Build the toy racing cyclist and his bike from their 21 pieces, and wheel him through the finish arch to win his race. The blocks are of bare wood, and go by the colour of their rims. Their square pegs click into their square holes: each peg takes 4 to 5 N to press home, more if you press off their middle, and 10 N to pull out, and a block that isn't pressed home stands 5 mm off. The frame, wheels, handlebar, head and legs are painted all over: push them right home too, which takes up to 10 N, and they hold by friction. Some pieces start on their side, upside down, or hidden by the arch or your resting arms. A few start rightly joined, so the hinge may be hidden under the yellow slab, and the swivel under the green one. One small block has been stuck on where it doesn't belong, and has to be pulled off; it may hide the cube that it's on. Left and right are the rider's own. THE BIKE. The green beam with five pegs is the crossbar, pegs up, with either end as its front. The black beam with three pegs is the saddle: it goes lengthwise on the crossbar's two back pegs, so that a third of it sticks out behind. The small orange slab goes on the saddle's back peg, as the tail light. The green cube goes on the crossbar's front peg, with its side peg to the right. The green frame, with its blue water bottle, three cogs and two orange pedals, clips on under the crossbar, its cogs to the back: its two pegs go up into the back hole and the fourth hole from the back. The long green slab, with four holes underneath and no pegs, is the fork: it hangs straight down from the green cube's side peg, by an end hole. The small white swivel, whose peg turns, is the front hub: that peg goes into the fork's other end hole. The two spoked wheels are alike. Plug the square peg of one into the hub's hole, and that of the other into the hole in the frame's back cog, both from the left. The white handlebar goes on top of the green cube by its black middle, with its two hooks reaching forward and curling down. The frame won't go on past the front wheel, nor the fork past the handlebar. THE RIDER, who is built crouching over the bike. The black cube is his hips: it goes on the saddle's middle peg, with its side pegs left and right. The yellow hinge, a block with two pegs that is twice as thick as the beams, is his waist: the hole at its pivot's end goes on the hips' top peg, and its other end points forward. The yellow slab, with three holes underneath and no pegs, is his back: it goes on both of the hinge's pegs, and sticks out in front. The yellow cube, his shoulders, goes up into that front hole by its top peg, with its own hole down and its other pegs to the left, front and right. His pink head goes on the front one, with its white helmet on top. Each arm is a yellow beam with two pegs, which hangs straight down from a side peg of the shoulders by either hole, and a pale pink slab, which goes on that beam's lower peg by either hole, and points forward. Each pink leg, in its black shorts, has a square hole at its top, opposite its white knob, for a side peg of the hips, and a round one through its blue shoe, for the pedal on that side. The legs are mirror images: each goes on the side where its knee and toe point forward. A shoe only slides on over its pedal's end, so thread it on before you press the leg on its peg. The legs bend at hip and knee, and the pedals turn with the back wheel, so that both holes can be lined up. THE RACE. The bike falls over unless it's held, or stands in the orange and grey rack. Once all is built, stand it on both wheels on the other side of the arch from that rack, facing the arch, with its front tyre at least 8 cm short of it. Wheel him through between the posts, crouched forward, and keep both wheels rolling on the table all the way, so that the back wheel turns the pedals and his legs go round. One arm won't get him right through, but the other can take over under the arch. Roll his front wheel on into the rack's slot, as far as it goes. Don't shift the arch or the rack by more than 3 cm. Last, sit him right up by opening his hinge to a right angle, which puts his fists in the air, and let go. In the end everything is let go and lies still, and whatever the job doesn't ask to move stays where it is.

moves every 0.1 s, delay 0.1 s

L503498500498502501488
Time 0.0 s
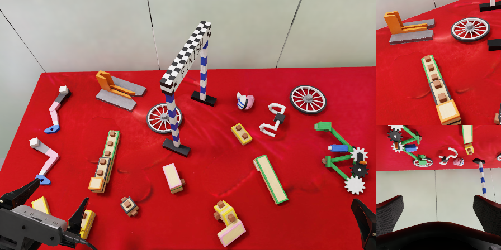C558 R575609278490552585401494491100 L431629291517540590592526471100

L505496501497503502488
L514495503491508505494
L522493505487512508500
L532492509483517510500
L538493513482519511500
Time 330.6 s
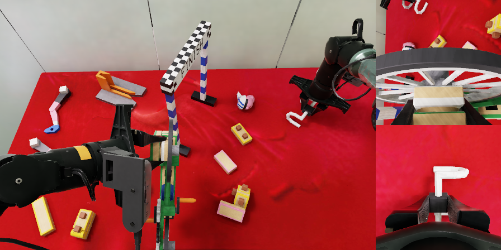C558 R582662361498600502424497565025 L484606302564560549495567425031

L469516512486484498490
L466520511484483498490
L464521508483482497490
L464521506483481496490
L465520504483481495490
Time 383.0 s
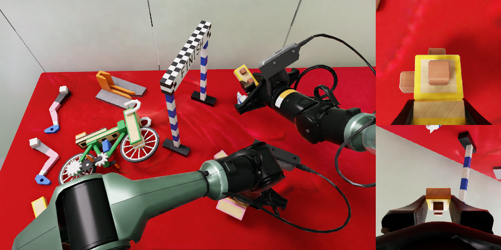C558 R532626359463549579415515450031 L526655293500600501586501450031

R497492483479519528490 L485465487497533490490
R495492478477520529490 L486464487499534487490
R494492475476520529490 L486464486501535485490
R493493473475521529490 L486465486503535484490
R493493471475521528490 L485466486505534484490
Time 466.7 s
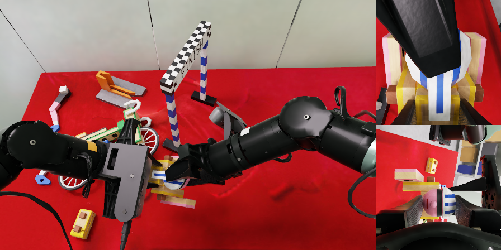C558 R490612291419557488444418487044 L481616293557581514484528405031

R501505500
R501505500
R501504500
R501505500
R501505500
R501505500
R502505500
R502505500
R500500501500499500490 L500501500
R498496502501500501490 L499504498499500501490
R499496501 L499504498
R499497501 L499503499
R499497501 L499503499
R499497501 L499503499
R499497501 L499504499
R499497501 L499504498
R499497501 L499504498
R499497501 L499504498
R499498500 L499504498
L499504498
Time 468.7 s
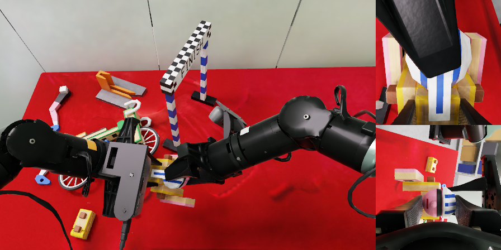C558 R490612291419558489444418487044 L481616293557581514484528405031

L499504498
L499504498
L499504498
L499504498
L499504498
L499504498
L499504498
L499504498
L499504498
L499504498
L499503498
L499503498
L499503498
L499503498
L500503498
L500503499
L500503499
R500499501500500501519 L500502499
R500500501500500500519 L500501500
R500500501500500500515
R502503500 L500498501
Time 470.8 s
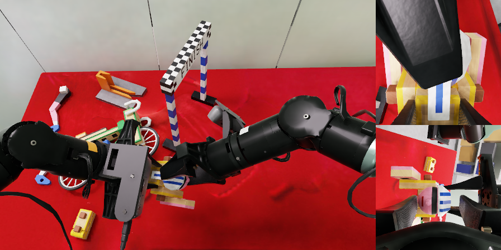C558 R489611291418556489445418486061 L481617293557581513484527405031

R503504501 L500498501
R503504501 L500498501
R505503501 L500498501
R508500501 L500498501
R516494502 L500498501
R524488503 L500498501
R530483503500501499500 L499502501500499502490
R533484503500502498500 L498506501498498504490
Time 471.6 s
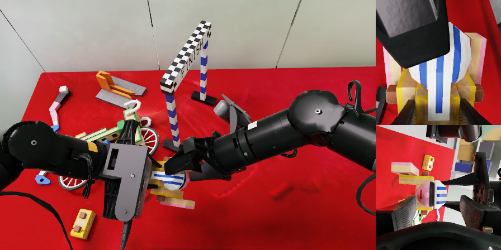C558 R493607292417555490446417485062 L481617292557581513484526405031

R535482505503504498500 L493518500493493511490
R536480507506506498500 L489527500490489516490
R537479517508510498500 L484533502489484521490
R538480526509513498500 L481535503489482523490
R534490541506516498500 L487529508491478522490
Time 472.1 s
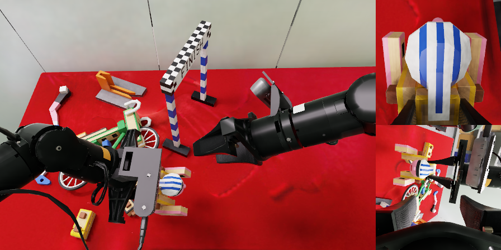C558 R505596297416554502447418481062 L477627291538592508492511401031

R530499551502517498500 L493522511492476519490
R524506549499514497500 L506513515493473514490
R521511546498513497500 L516508517494470511490
R516512533498509497500 L525506518494468508490
R513512522498507497500 L529506517495467507490
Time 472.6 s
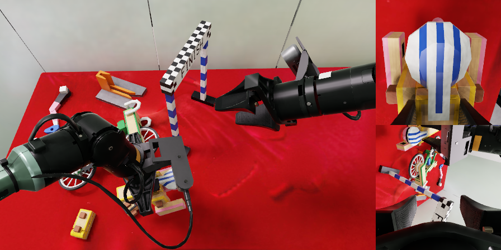C558 R513593314418553520444418487062 L478636296513599503527500404031

R509510512498504497500 L530508515496467506490
R507509507498503498500 L531509514497467506490
R506509505497502498500 L531511513498467505490
R507510505497502498500 L532512512499467505490
R506510505497502498500 L530512510501469504490
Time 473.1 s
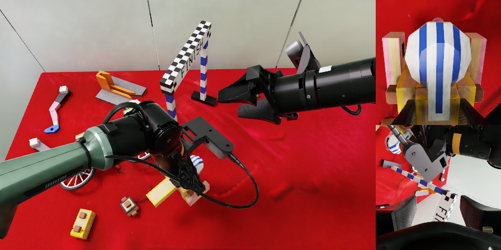C558 R514593317419554522443419488062 L493642302502600500571498430031

R506509504497502498500 L528512508501471504490
R505509503498502498500 L521511506502478503490
R505509503498502498500 L515511505502483502490
R505509503498502498500 L509513505502490501490
R505509503497502498500 L505515505502495500490
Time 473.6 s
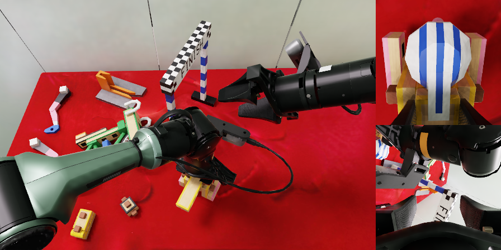C558 R515593318419554523443419489062 L501648304497600500589502454031

R506509503497502498500 L504516505503498500490
R505509502497501498500 L503517505
R505509502497501498500 L501513504
R504508502497501498500 L500509503
R504508501498501498500 L500504503
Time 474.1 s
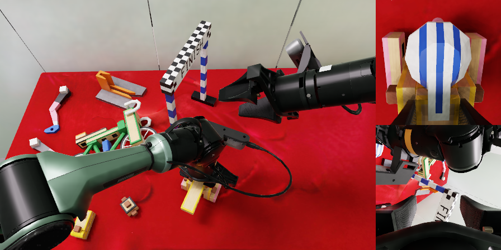C558 R515594318419554523443419489062 L502654304496600500590504457031

R504508501498501498500 L500501503
R504508501498501498500 L500500503
R504508501498501498500 L499500503
R504507501498501498500 L499500502
R503507501498501499500
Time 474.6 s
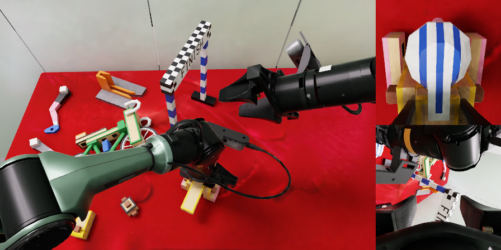C558 R515594318419555523442419489062 L502655305496600501590504457031

R503506501
R502505501
R502504501
R501504500
R501504500
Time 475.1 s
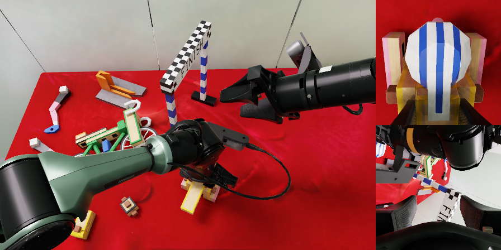C558 R516594318420555523442419489062 L502655305496600502590504457031

R501504500
R501504500
R501503500
R501503501
R501502501
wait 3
L500500500500500500519
L500500500500500500519
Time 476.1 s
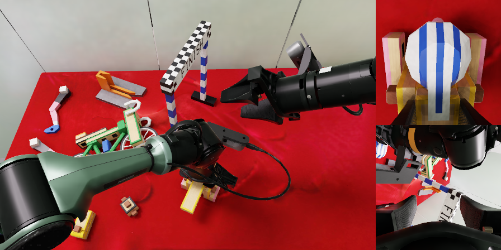C558 R516595318420555523442419490062 L502655305496600502590504456033

L500500500500500500515
hold
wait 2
L501496499
L501492499
L500481499
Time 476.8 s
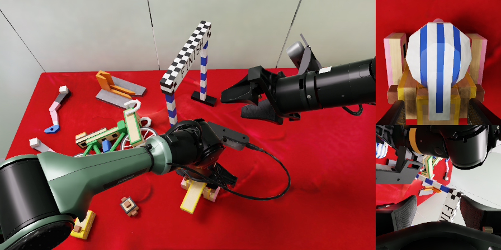C558 R516595319420555523442419491062 L502655305496600503590504456048

L500471499
L498467498499502501500
L497468496499505502500
L492480493500512505500
L487489491501519507500
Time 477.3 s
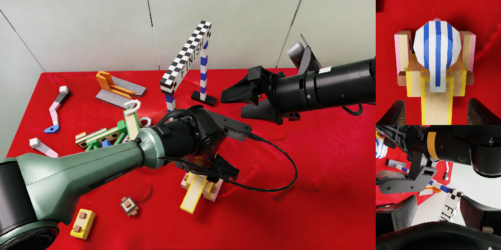C558 R516595319420555523442419491062 L501644306496600504589505455048

L481498489502528511508
L475503488503535514508
L471506488503540517500
L469506488503542517500
L469507488502543519500
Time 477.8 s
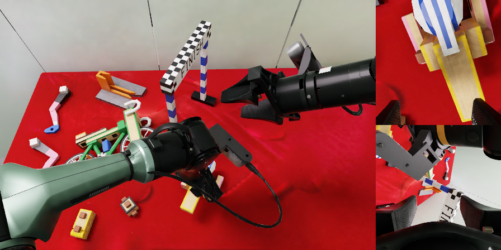C558 R516595319420555523442419491062 L492644300483598512557520420055

L469508489501543520500
L469514487500542522500
L468519485500541523500
L468522485500540525500
L469522486501539525500
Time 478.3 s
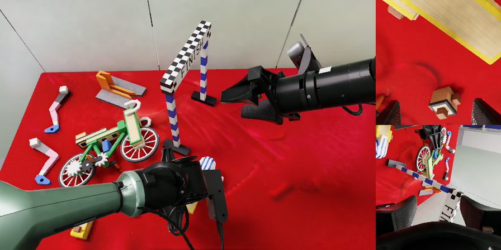C558 R516595319420555523442419491062 L479649294466591524503527404055

L470520488500539525500
L470518489500539525500
L472515491499538525500
L473513493498536525500
L478510495498531521500
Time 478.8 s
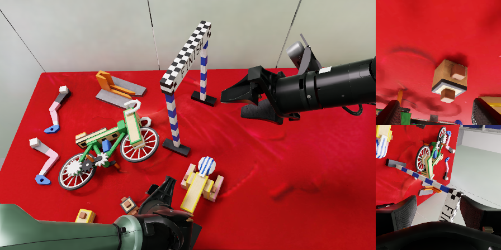C558 R516595319420555523442419491062 L466657288457579545446517418055

L482509496498526519500
L488506498499518513500
L492504499499512510500
L495503500500506506500
L496502499500504505500
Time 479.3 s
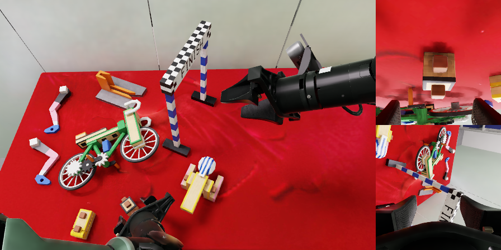C558 R516595319420555523442419491062 L461659287458572555423505436055

L496502499500502504500
L497502499500502504500
L496502500500501504500
L496502500500501504500
L497502500499501503500
L497501500499501503500
L497501500500501503500
L497501499500501503500
L496501500500501503500
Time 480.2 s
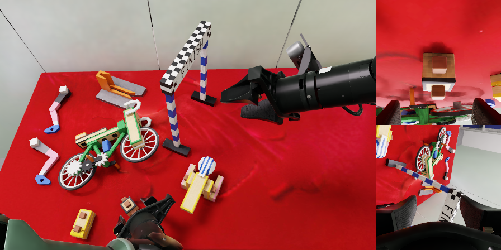C558 R516595319420555523442419491062 L461659287458572556423504437055

L496501500500501503500
L496501500500501503500
L497501500500501503500
L497501500500501503500
L497501500500501503500
L497501500500501503500
L497501500500501503500
L497501500500501503500
L497501500
L498500500
L498499500
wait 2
L498499500
L498501501
L498503503
L495508506
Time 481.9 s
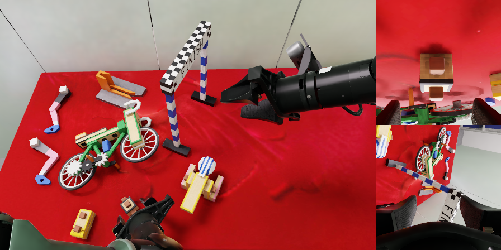C558 R516595319420555523442419491062 L460660287457571556422502438055

L492513510
L490517512500500500500
L490518514
L491518514
L492518513
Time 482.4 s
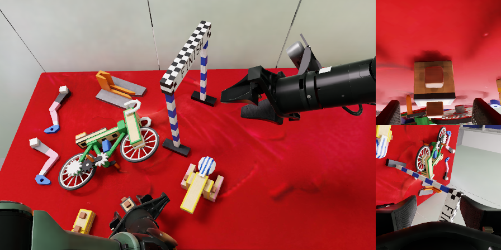C558 R516595319420555523442419491062 L455665292456569557421500439055

L494514510
L496511507
L498506504
L500504501
L500502500
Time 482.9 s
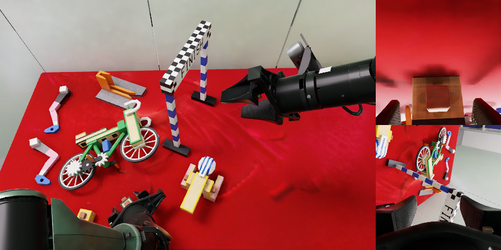C558 R516595319420555523442419491062 L454669294457570557420500440055

hold
hold
hold
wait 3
L500501500500499500460
L500500500500499500460
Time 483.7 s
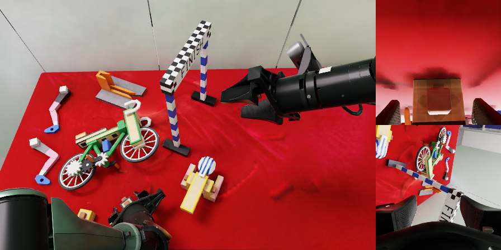C558 R516595319420555523442419491062 L453669294457570557421501438041

L500500500500500500460
L500500500500500500471
L501500500500500500471
L500500500500500500471
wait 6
R500500500500500500493 L501496499
R500501500500500500493 L502492499
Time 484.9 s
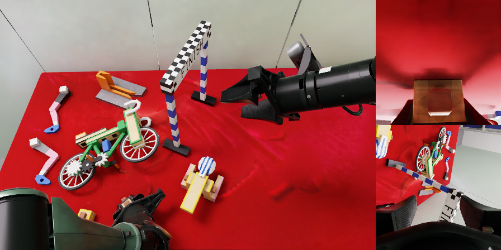C558 R516595319420555523442419491059 L453669294457570556421501438031

L502483496
L502475495499498500490
R498500497503497499500 L500476490496494498490
R496499493507494498500 L499480487493490496490
R492498484516486497500 L499487479487484492490
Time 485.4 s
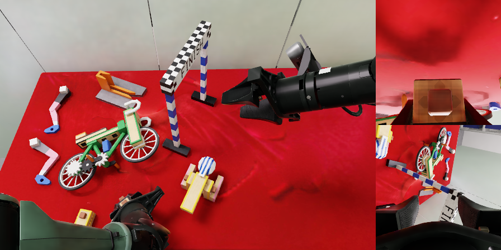C558 R516596318420556523441420490056 L454663293456572554423501436031

R489495476523480496500 L499491474483479488490
R486492469531475495500 L507492469479476483490
R485490466535472494500 L515490466476474478490
R486491465538471495500 L529484467476476473490
R487492466539472496500 L538479469477477469490
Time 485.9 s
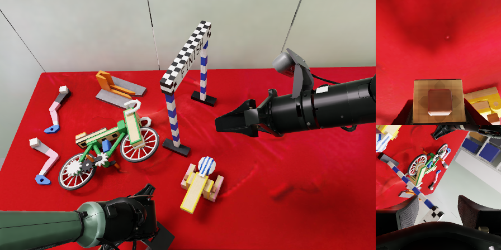C558 R512596307417554515447433448056 L455660282462590520447497415031

R489493466539472497500 L548469477479480465490
R490493466539473497500 L555462483482482462490
R491494467539474498500 L559451492486484458490
R492494468538475498500 L560443499489485457490
R494495473533479499500 L558433508494486456490
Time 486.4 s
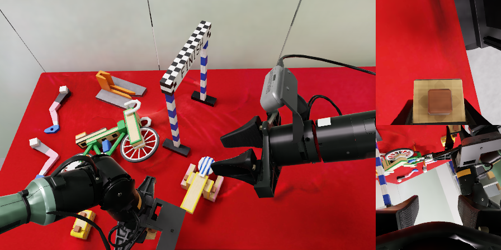C558 R508595291414551506479477405056 L475645274514598488474492404031

R494496477529482500500 L556426514497487456490
R493498486521488501500 L548422519501488457490
R490500492514493501500 L540420521504489459490
R491500497508497501500 L530428520505491466490
R492500500505499501500 L522436517506493472490
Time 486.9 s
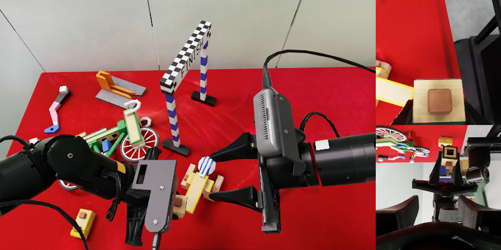C558 R505596284413549503497502400056 L491620280560580494489501401031

R495499501503500501500 L514454512505495481490
R497499502 L510466509504497487490
R499500502 L507477506503498492490
L505483504503499494490
L504486503503500495490
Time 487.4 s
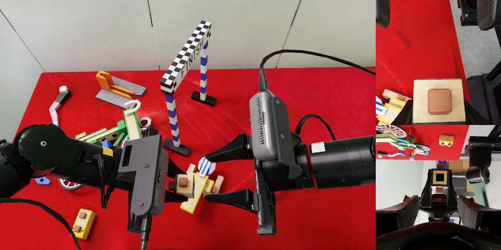C558 R504596284412548504498504400056 L495609284574567500495505400031

L504487503503500495490
L504487502502500496490
L504488502502499496490
L504488501502499496490
L504488502502500496490
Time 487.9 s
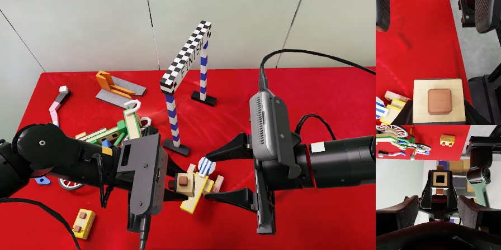C558 R504596285412548505497505400056 L495608284574567501495507400031

L504488502502500496490
L504488501502500496490
L504488501502500496490
L504488501501500496490
L504489501501500496490
L504489501502500496490
L504489501502500496490
L504489501502500497490
L504489501501500497490
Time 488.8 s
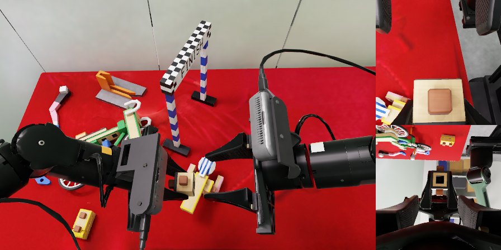C558 R504596285412548505497505400056 L495608285575566501495507400031

L504489501501500497490
L503489501502500496490
L503489501502499497490
L504489501502500497490
L503490501501500497490
L503490502501499497490
L503490501502500497490
L504490501502500497490
L503490501501500497490
L503490501501500497490
L503490501502500497490
L504490501502500497490
L504490501502500497490
R498502500 L502495500501500498490
R497504499500500501500 L501500500500500500490
R493508500501500503500
R490511500501500505500 L501498500
R486511501501500505500 L502497501
R484510502501500504500 L502497501
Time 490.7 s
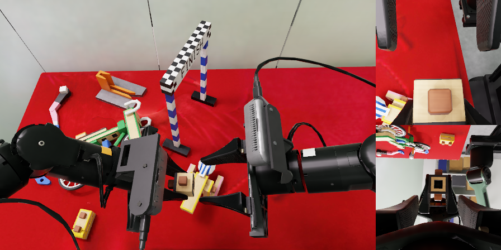C558 R501599284411545504497505400056 L495608285574567501495507400031

R483508503 L502497501
R483507503 L502497500
R487505502 L502497500
R491503501 L502497500
R495501500 L502496501
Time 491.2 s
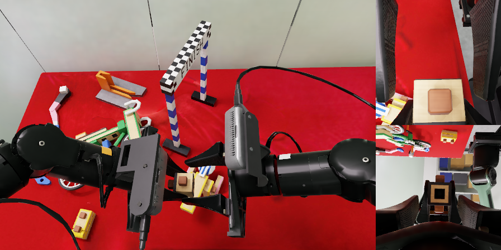C558 R495603285410543506496506400056 L494609285574567501495507400031

R498500500 L502496501
L502496501
L502496501
L502496501
L502496501
L502497501
L502497500
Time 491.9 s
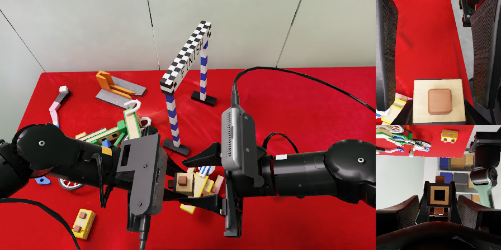C558 R494603285410543506496506400056 L495608285574567501495507400031

L501498500
L501498500
L501498500
L501498500
L501498500
L501498500
L501498500
L501498500
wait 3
R499500500500500500460
R499501500500500500460
R499501501500501500460
R500501502500501500465
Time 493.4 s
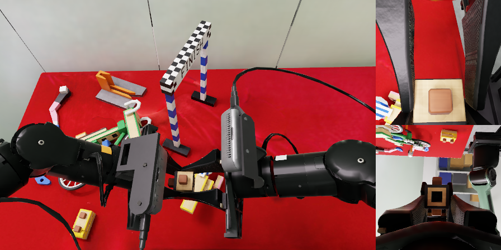C558 R494603285410543505497506400034 L495608285574567501495508400031

R500501501500501500470
R499500501500501500470
R499501501500501500470
hold
L500500500500500500519
L500500500500500500519
L500500500500500500515
R501501502
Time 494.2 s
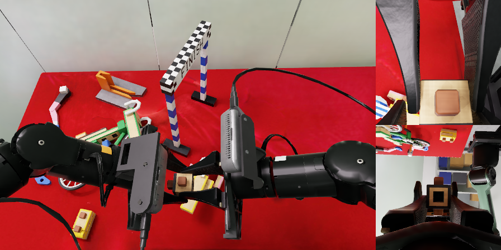C558 R494603284410543505497506400031 L495608285574567502496507400048

R501501502
R501501502
R501501502 L497497498
L494494499
R501501502 L486487500
R501501502 L478480501
R501502501 L472479501501501502500
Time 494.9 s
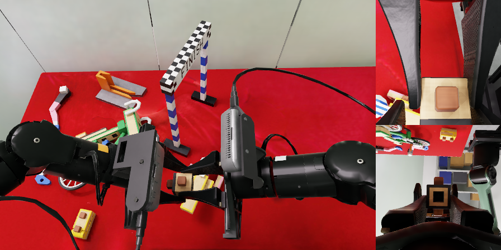C558 R494603285410542506496506400031 L492604285576565501496506400048

L469486501500500504500
L470506503495496509500
L471521506490493513500
L469539509484487519500
L465551510479483523500
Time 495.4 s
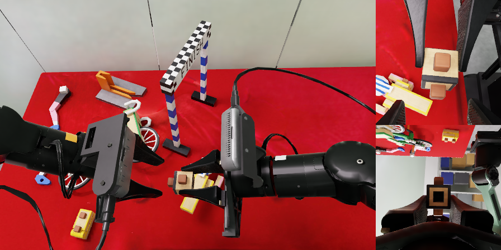C558 R494604285410543507495506400031 L484602287571570501503499400048

L459561509476478527508
L454565507474476529508
L450564504475474530500
L447561501476473531500
L443557498477472531500
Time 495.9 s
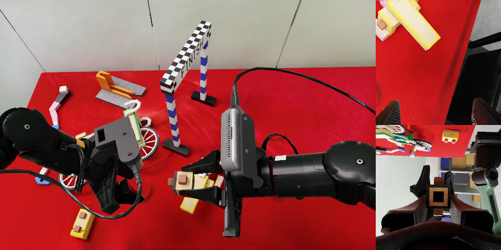C558 R494604285410543507496506400031 L469624289546588491539471413055

L441554496479472532500
L439550493481472533500
L438547491483472533500
L437541489485473533500
L438536488487474532500
